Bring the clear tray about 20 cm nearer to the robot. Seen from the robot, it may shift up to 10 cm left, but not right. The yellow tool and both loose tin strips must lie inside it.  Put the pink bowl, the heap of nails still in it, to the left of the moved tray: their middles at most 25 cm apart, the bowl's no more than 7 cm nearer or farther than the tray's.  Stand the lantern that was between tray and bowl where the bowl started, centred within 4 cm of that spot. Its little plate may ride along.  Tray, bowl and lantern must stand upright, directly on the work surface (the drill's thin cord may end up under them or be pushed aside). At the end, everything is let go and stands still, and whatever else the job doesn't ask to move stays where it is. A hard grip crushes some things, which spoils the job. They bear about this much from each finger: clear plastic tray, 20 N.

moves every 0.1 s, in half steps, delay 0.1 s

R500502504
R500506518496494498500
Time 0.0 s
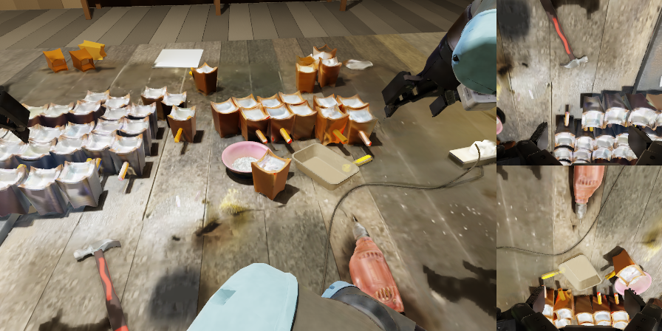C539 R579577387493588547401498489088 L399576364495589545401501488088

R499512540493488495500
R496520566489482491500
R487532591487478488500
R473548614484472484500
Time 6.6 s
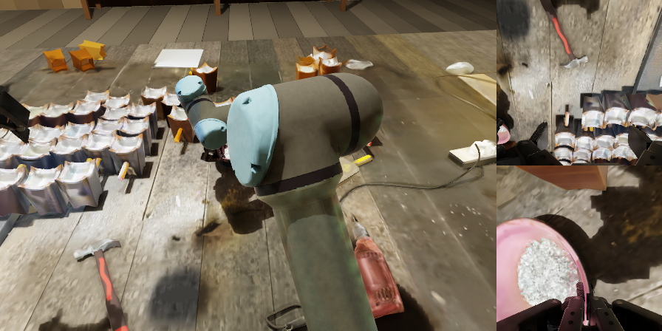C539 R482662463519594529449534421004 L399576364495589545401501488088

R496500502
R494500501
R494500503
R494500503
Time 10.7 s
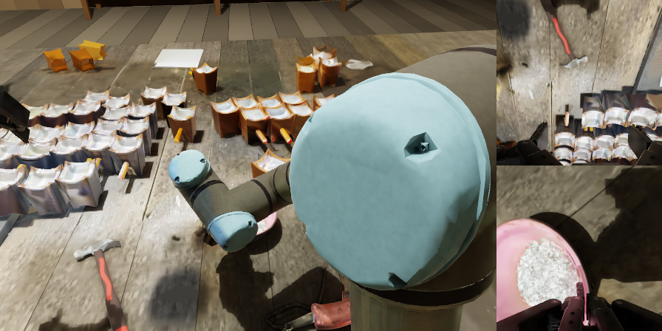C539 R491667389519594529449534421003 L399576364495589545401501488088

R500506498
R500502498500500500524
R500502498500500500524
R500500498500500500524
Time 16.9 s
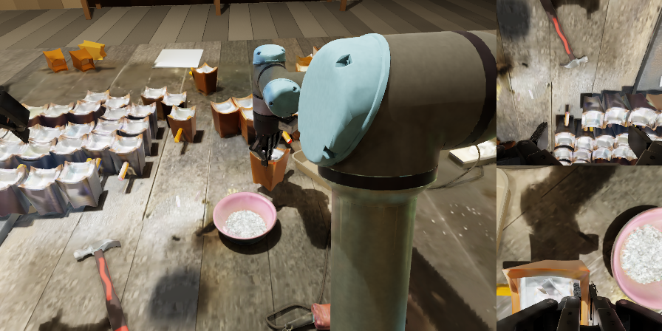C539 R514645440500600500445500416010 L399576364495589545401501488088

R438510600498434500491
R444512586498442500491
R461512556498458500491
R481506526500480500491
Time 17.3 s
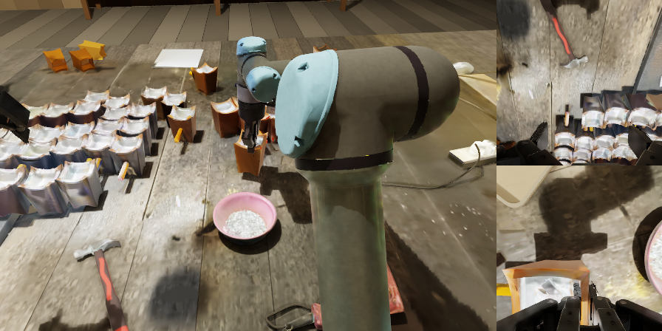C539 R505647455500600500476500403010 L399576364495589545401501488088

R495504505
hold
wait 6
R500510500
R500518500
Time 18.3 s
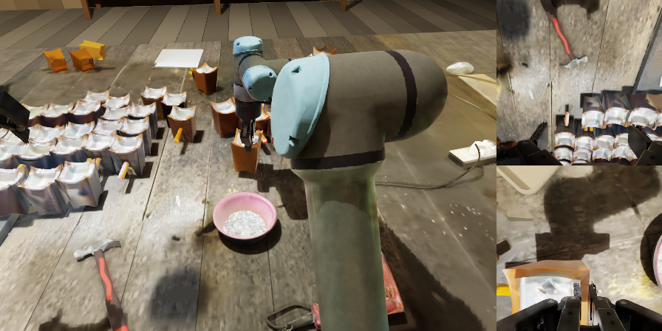C539 R504647457500600500481500402010 L399576364495589545401501488088

R500522498
R500520500
R500518500
R500516500
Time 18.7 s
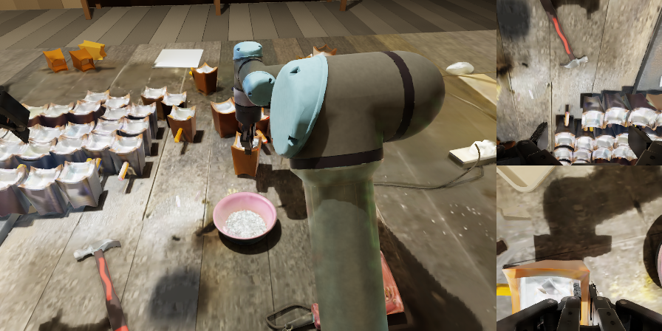C539 R504651457500600500481500402010 L399576364495589545401501488088

R500508498
hold
R500500500500500500518
R500498500500500500518
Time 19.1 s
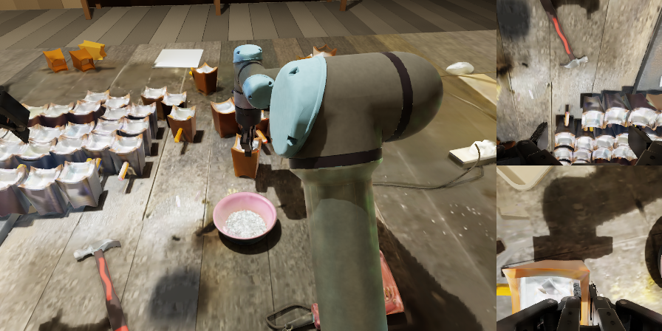C539 R504652457500600500481500402010 L399576364495589545401501488088

R500498500500500500518
R500496500500500500507
R500486500
R500476500
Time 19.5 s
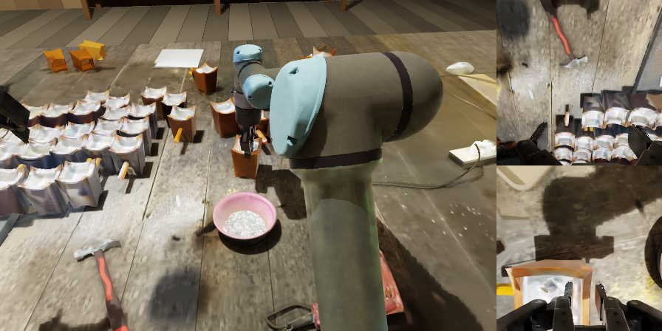C539 R504652457500600499481500402027 L399576364495589545401501488088

R500468502
R500468502
R500466502500500500535
R500466500500500500535
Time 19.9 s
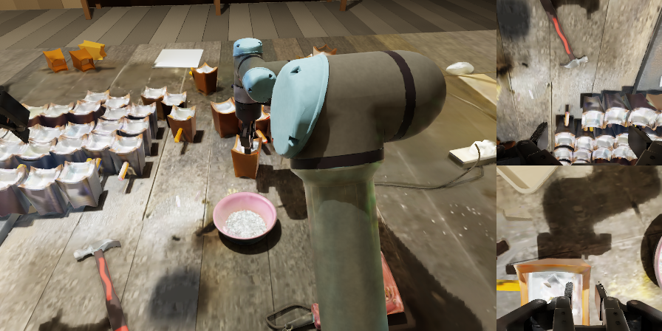C539 R504647457500600499481499402029 L399576364495589545401501488088

R500466500502500500540
R500468500502500500528
R500478500500500500516
R500490500
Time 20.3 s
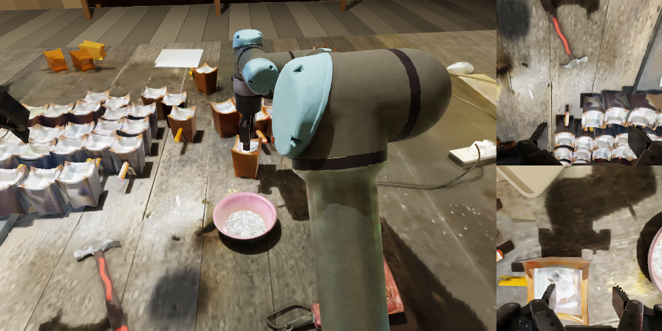C539 R504642457500600500481500402067 L399576364495589545401501488088

hold
hold
hold
R531508508500510500500
R614530521500534500500
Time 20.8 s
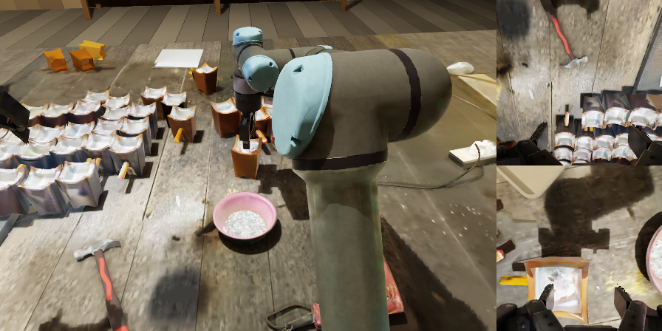C539 R504642457501600499481500402069 L399576364495589545401501488088

R723556526500566500500
R799572513502588500500
R705548500502560500500
R698548481502560500500
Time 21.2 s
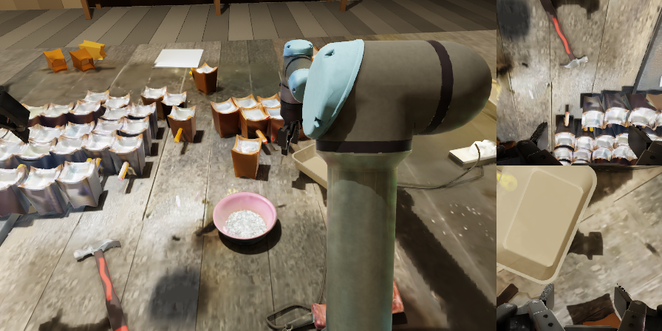C539 R542652460500600499445500416069 L399576364495589545401501488088

R683544469500558500500
R687544463500560500500
R583518481500526500500
R521502494502506500500
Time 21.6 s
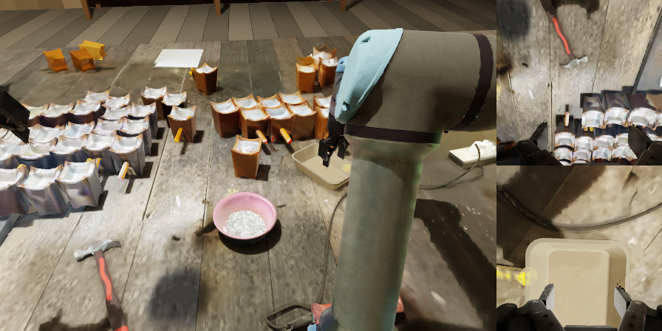C539 R573660455500600499421500439069 L399576364495589545401501488088

hold
hold
R502496500
R502496500
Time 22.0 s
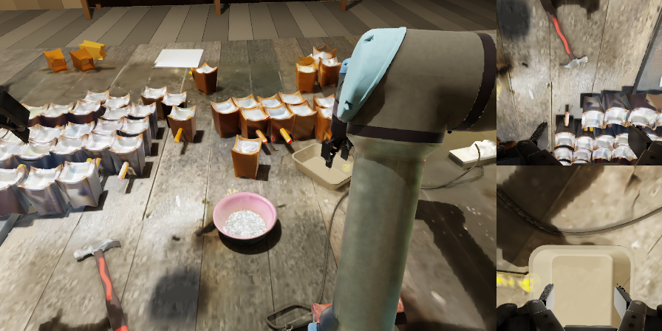C539 R574660455500600500420500440069 L399576364495589545401501488088

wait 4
R502510498
R504522496
R507530495
R507534495
R505532493
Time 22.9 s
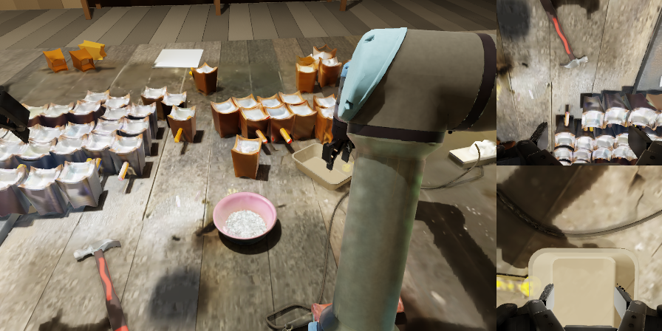C539 R575663454500600501420500440069 L399576364495589545401501488088

R505534493
R505532491
R505532491
R505530489498502500500
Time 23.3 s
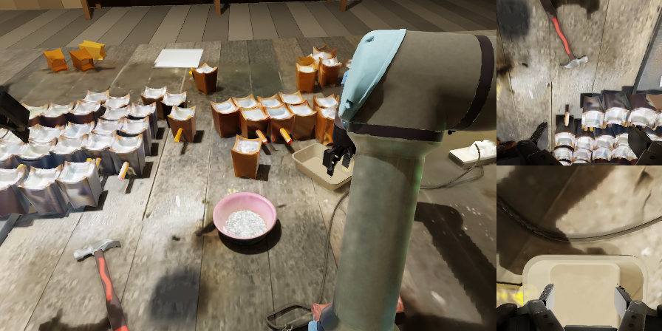C539 R576668453500600501420500440069 L399576364495589545401501488088

R506530487
R504524480498508500500
R501518474500512500500
R499510470500516500500
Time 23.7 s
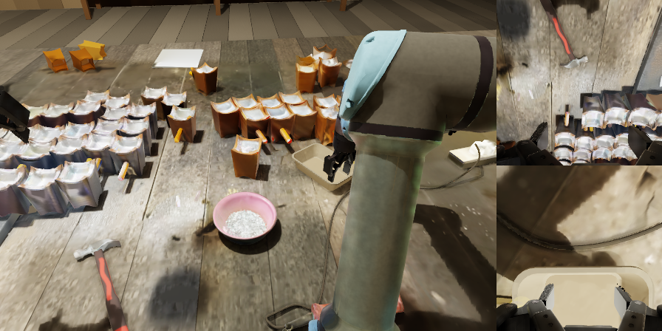C539 R576672450500600500418500443069 L399576364495589545401501488088

R498502470500516500500
R498500470500516500500
R497500471500516500500
R495502471500518500500
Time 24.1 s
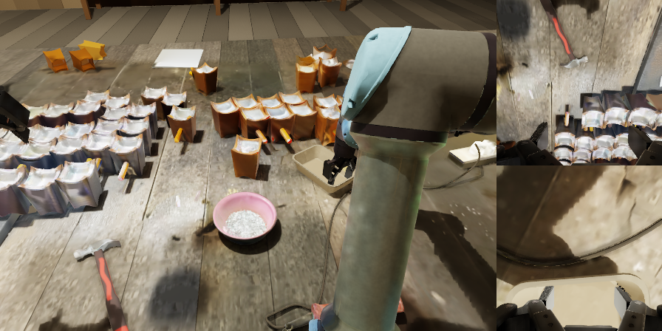C539 R576673445500600500413500451069 L399576364495589545401501488088

R493502471500518500500
R489502471500520500500
R487500472500520500500
R485500474500520500500
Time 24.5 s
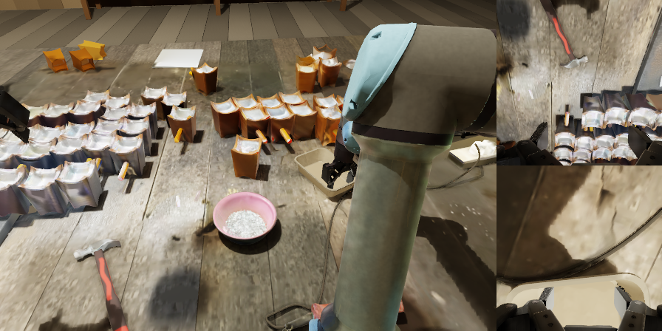C539 R575673440500600500408500462069 L399576364495589545401501488088

R483500476500520500500
R481502476500520500500
R481502476500522500500
R481502476500520500500
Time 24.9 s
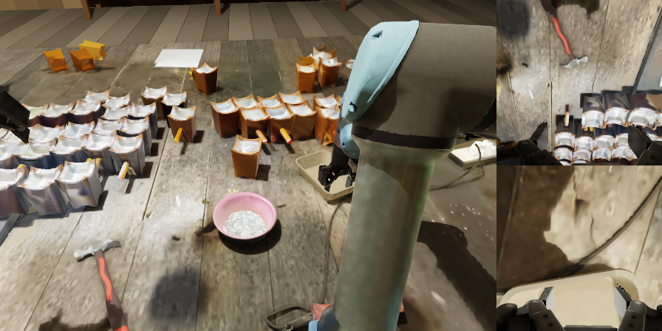C539 R572673436500600500403500474069 L399576364495589545401501488088

R481500476500520500500
R478500477500520500500
R478500477500520500500
R478502477498520500500
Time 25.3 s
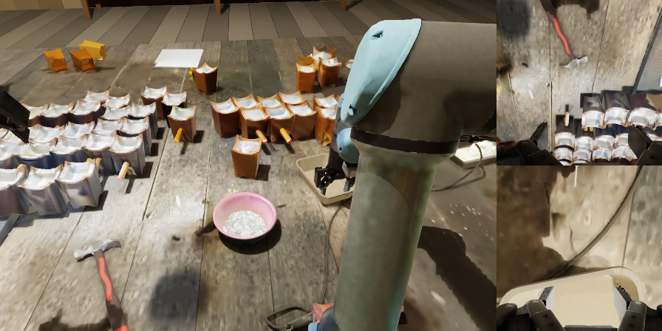C539 R569673431500600500401500487069 L399576364495589545401501488088

R479502475498518500500
R479502475500518500500
R478500477500518500500
R478500479500518500500
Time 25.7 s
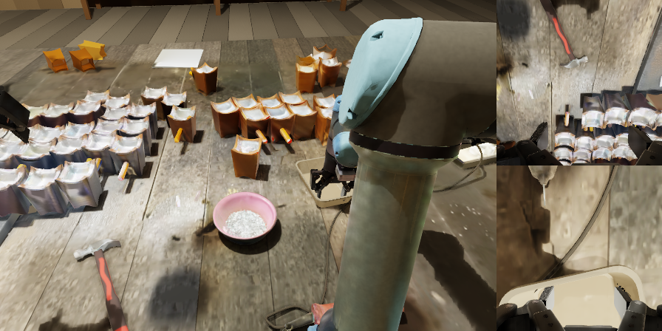C539 R565673427500600500400500501069 L399576364495589545401501488088

R478500477500516500500
R479502475500516500500
R478502477500516500500
R478502477500516500500
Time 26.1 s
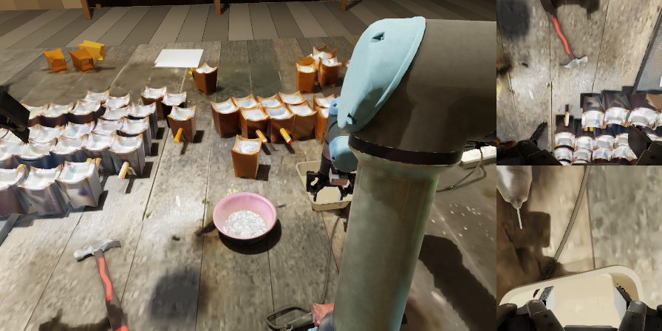C539 R562673423500600500401500510069 L399576364495589545401501488088

R478500477500514500500
R481500476500512500500
R480500478500512500500
R481502476500512500500
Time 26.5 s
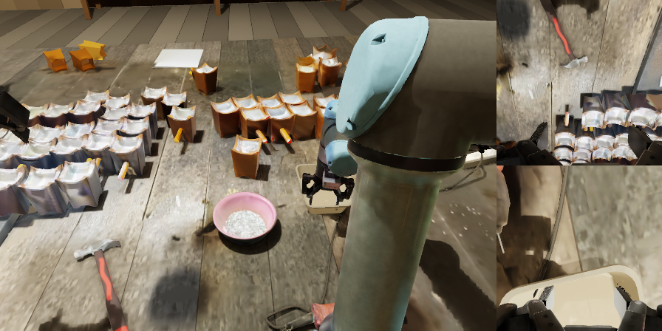C539 R558673419500600500402500519069 L399576364495589545401501488088

R479502475500512500500
R481502476500510500500
R481500476500508500500
R483500474500508500500
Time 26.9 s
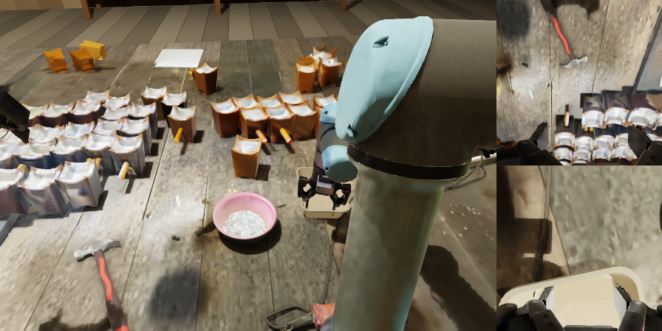C539 R555673415500600500403500526069 L399576364495589545401501488088

R483500474498506500500
R485502472498506500500
R485502472
R487502470500504500500
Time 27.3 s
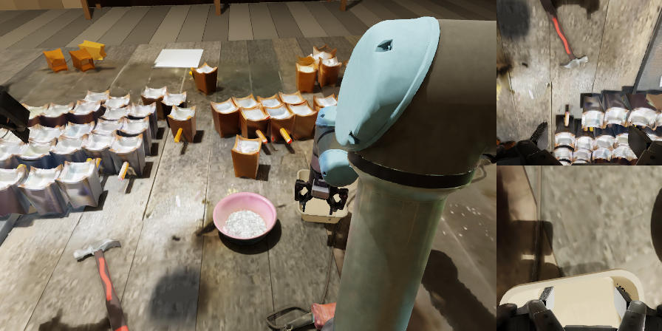C539 R552673411500600500405500530069 L399576364495589545401501488088

R487500472
R489500473
R489502471
R491502471
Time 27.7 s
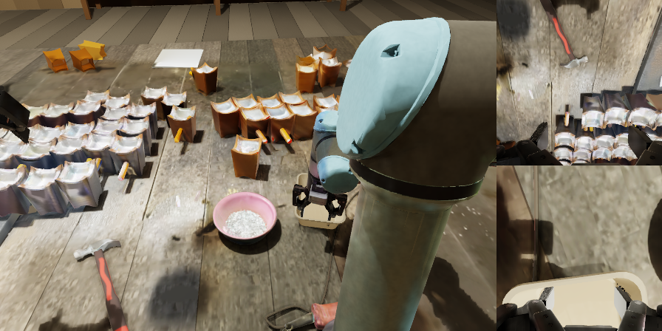C539 R550673406500600500405500531069 L399576364495589545401501488088

R491502471500498500500
R493500471500496500500
R496500469500494500500
R498500470500492500500
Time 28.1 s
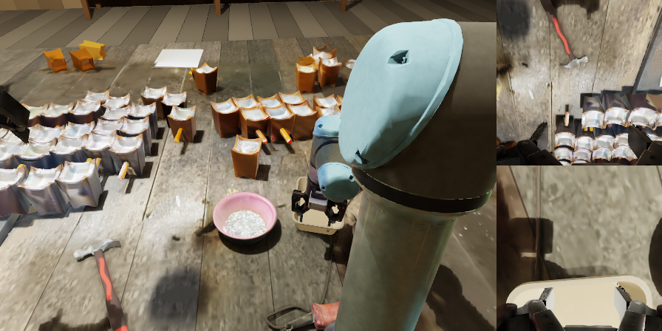C539 R549673400500600500405500530069 L399576364495589545401501488088

R498502470500492500500
R498502470500492500500
R498500470500494500500
R500492486
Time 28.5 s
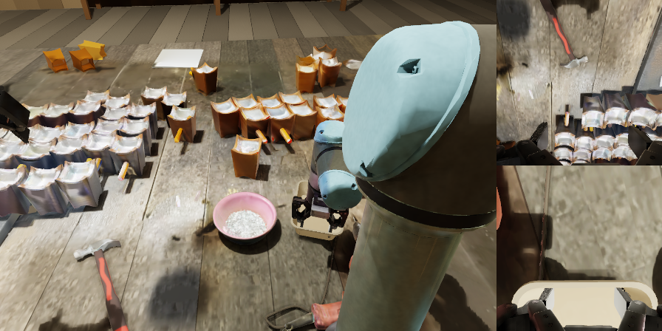C539 R549673395500600500403500525069 L399576364495589545401501488088

R502482500
R503476510500500500495
R503472508500500500495
R501472508500500500489
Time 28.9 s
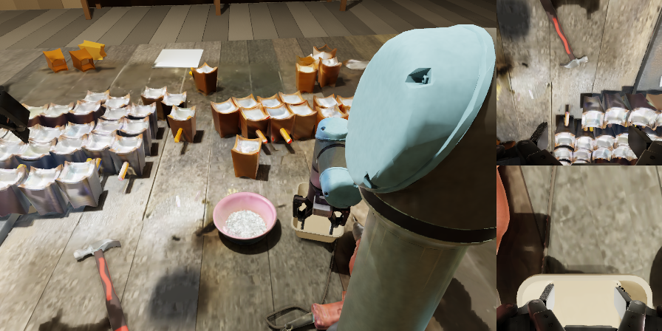C539 R549670395500600500403500524067 L399576364495589545401501488088

R501472506500500500494
R501472506500500500487
R502472504500500500493
R502472504500500500493
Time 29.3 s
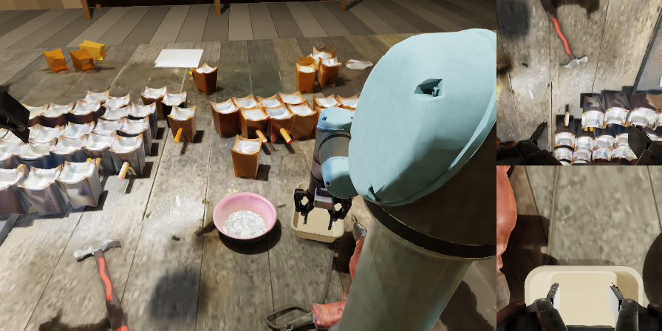C539 R549664396500600500403500524054 L399576364495589545401501488088

R500472502
R500482500
R500492500
hold
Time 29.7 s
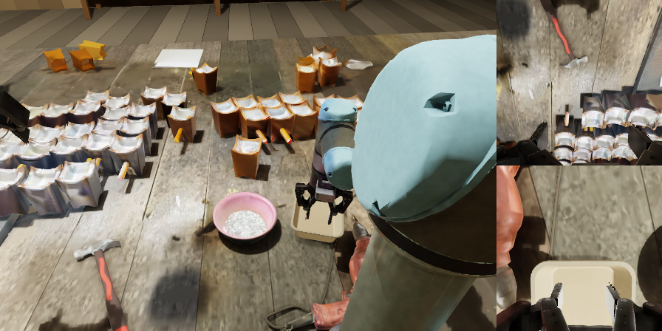C539 R549660396500600500403500524051 L399576364495589545401501488088

hold
R493500507500498500500
R475494527500494500500
R445488558500486500500
R413486587500480500500
R379488603500476500500
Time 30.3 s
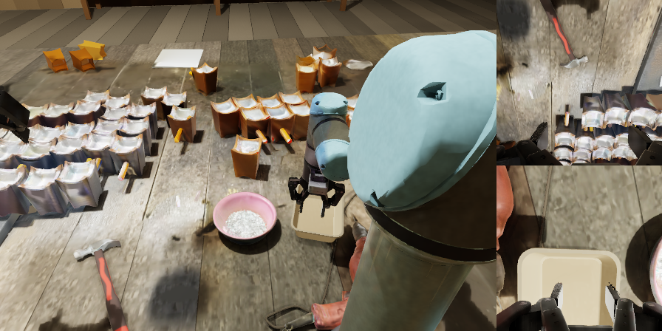C539 R543658403500600500402500519051 L399576364495589545401501488088

R346492611500472500500
R314498607498468500500
R289510596498466500500
R270518576498466500500
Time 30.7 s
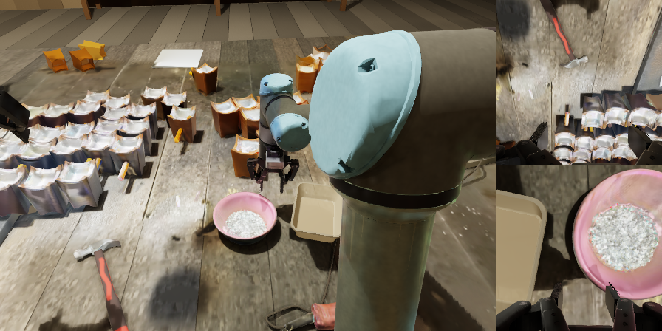C539 R510657425500600500400500498051 L399576364495589545401501488088

R263528551500468500500
R269534528500470500500
R288538506500474500500
R318538491500476498500
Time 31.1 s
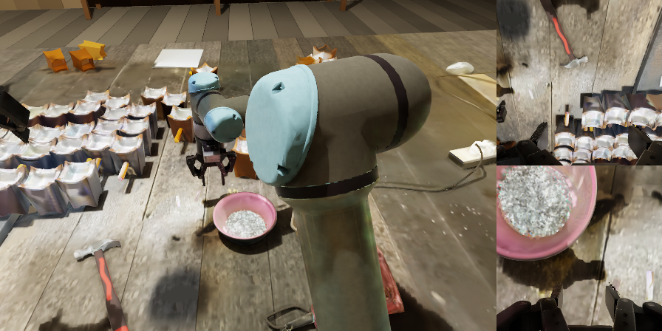C539 R473661432500600500402500481051 L399576364495589545401501488088

R359532484500482498500
R413522486500488500500
R463512492
R490506497
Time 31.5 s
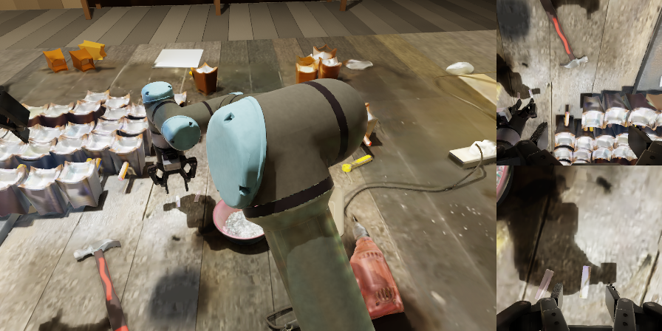C539 R449666430500600500404500471051 L399576364495589545401501488088

hold
hold
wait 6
R500510502500506500500
R500520502500512500500
